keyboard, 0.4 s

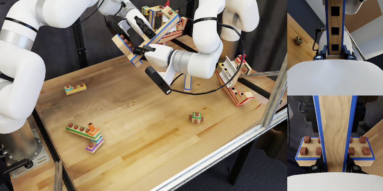R -18 468 826, -81 14 57, 43 81 40, 31. L 40 420 862, 49 16 -85, -43 -81 -40, 31. Camera 700, 0 64 77, 100 0 0

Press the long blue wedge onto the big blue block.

R> r1 s1 z18 L> f1 x31
